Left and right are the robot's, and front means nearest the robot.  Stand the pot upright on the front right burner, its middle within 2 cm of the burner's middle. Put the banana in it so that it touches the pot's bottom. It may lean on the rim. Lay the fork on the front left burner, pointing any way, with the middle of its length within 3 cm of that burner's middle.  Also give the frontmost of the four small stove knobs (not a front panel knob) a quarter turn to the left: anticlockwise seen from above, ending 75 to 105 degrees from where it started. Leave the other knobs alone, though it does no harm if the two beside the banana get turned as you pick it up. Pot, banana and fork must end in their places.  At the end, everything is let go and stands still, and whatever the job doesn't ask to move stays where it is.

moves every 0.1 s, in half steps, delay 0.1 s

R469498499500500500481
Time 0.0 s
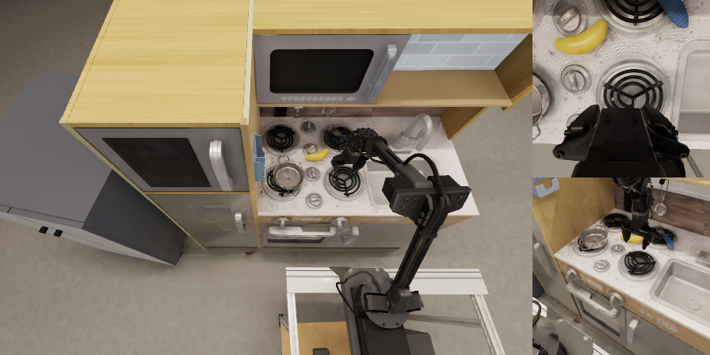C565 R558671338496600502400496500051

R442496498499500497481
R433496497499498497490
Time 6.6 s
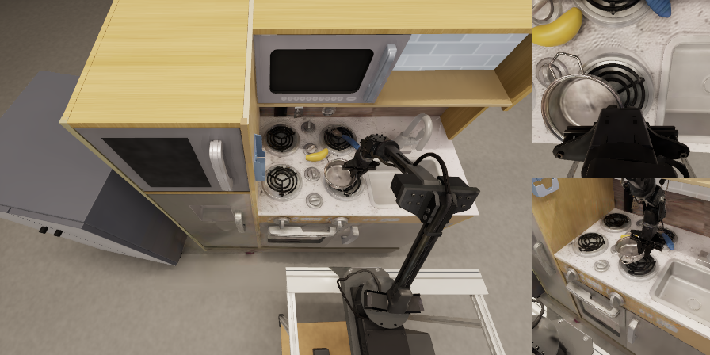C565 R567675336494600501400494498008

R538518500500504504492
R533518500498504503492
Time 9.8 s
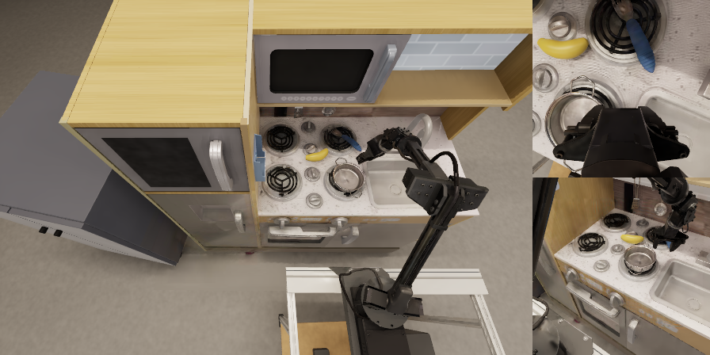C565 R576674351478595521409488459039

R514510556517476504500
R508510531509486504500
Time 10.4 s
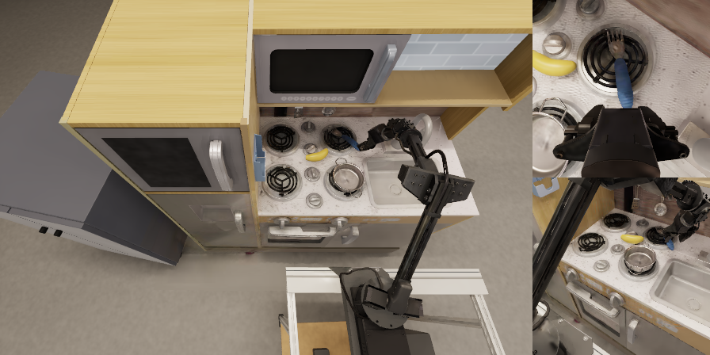C565 R578676364470590532421496438039

R500508514518480502500
R500510512510488499500
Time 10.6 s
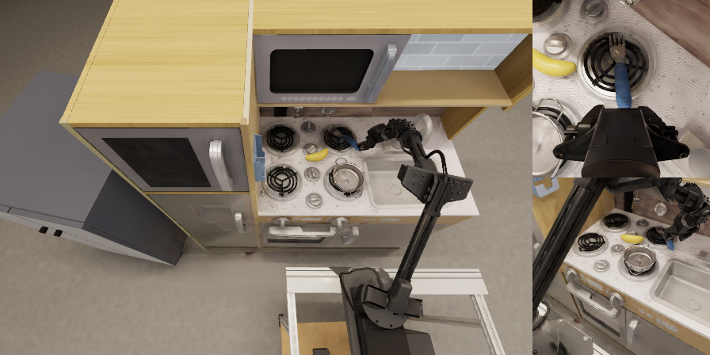C565 R578676365466588534426498432039

R497510508
R491508506
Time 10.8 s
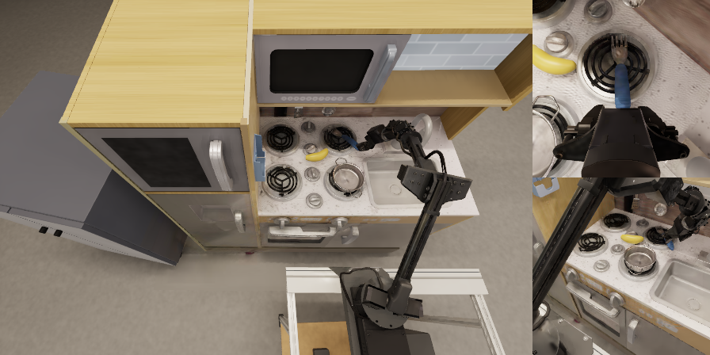C565 R578678366465587535428499430039

R487508506
R486508507
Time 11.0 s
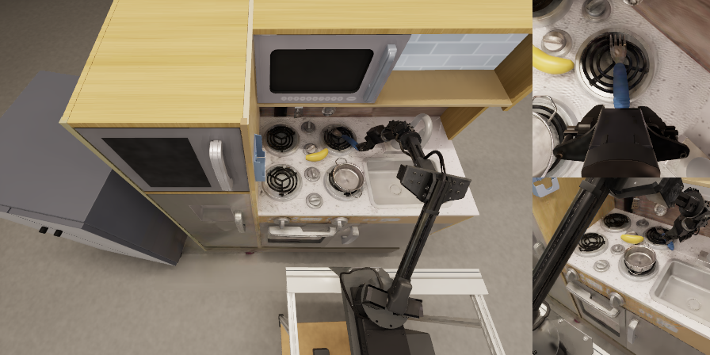C565 R578679366466587535428500431039

R488506507
R490502505
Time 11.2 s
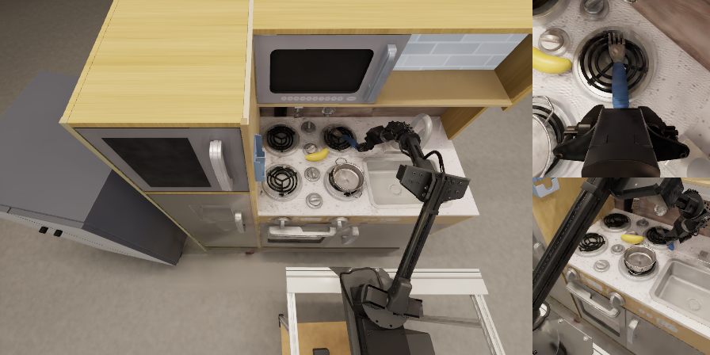C565 R578680366466587535428500431039

R491498503
R492496505
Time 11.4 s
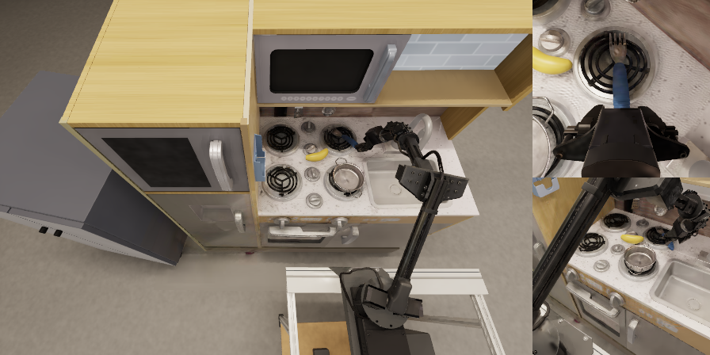C565 R578680366466587535428500431039

R493496503
R493498503
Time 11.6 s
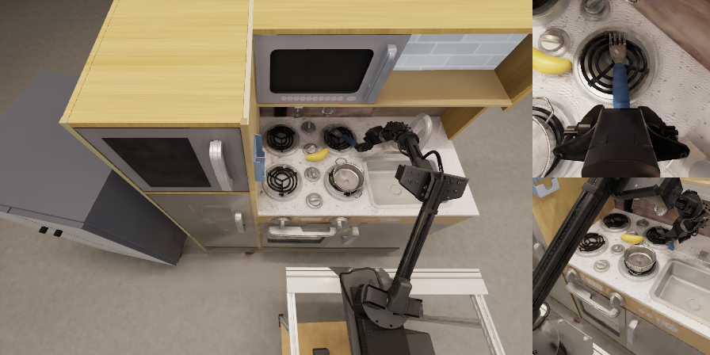C565 R578680367466587535428500431039

R496498502
R496498502
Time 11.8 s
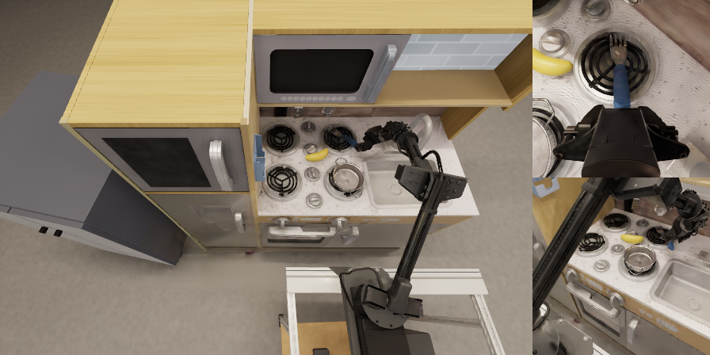C565 R577680367466587535428500430039

hold
hold
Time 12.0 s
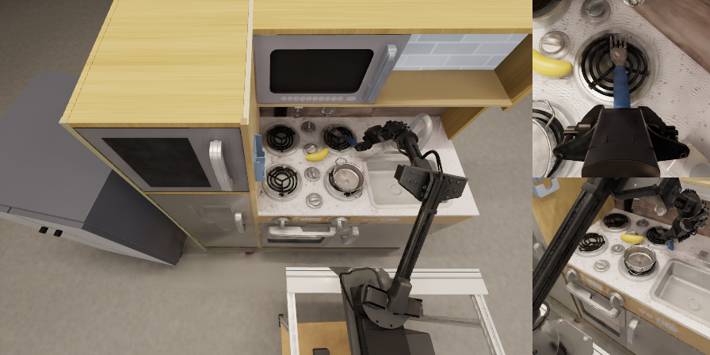C565 R577680367466587535428500431039

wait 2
R493520507
R484542514
R482544513
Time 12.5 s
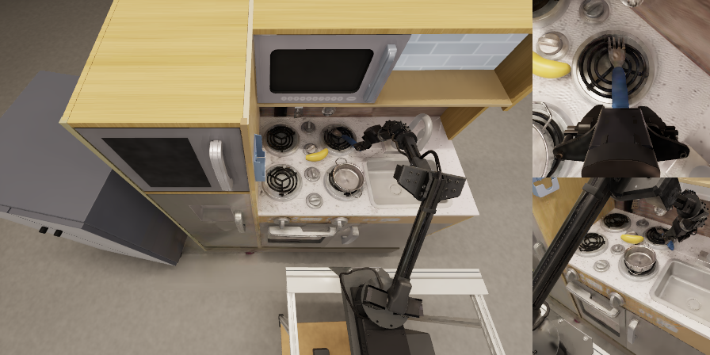C565 R577681368466587536428501431039

R484540506
R491520503499500502461
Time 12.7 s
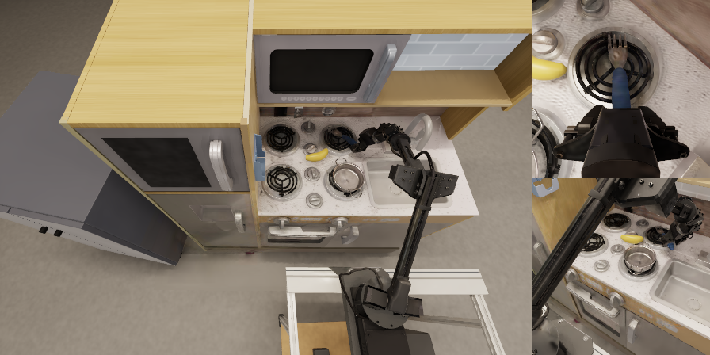C565 R575685369466587535428500430039

R499506502502502501461
R498508499499502502476
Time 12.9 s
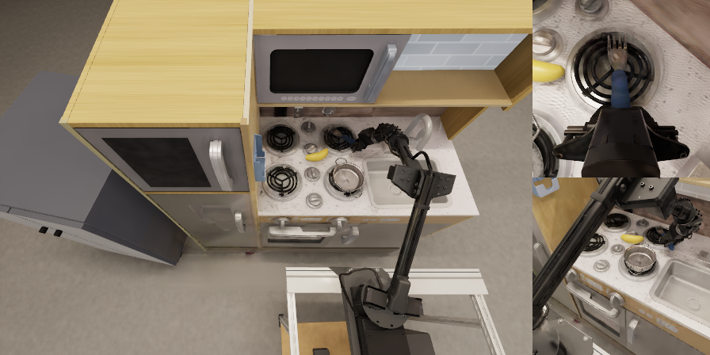C565 R575686370466587536428500430024

R498508499500500500477
R497508498500500500477
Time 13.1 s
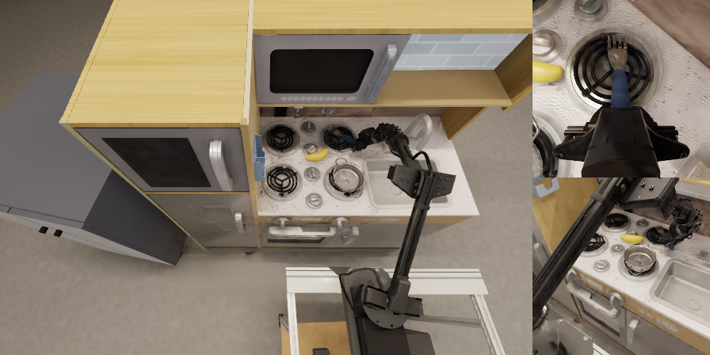C565 R575686370466587536428500431023

R498508499500500500477
R502480494
R505452489
R509428482
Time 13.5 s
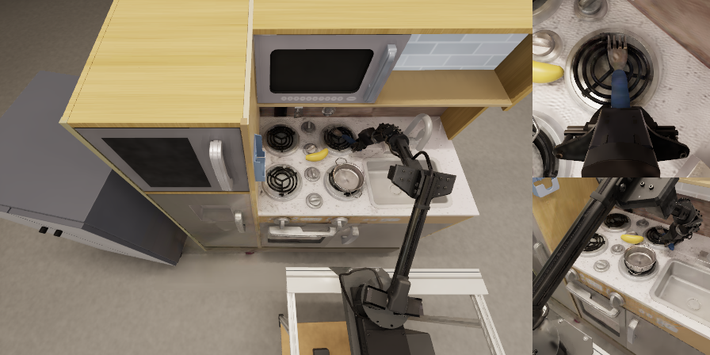C565 R575686369466587536427500431023

R512412477
R511430486
